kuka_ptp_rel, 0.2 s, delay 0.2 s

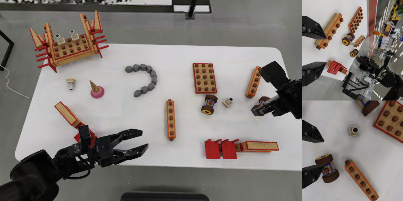R joints -50 -52 44 -97 -79 89 -26, 466 -337 94, 25 -10 -96, 48 -85 21, 51. L joints 152 106 100 -107 64 -24 -27, 325 116 119, 34 -91 -24, -85 -40 34, 51. Camera 213 86 740, 39 1 -92, 2 -100 0

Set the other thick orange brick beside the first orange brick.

R: PTP_REL {A1 0.18, A2 0.30, A3 0.70, A4 3.83, A5 -5.86, A6 -7.61, A7 -7.42}
R: GRIP(51.9)
L: GRIP(51.3)
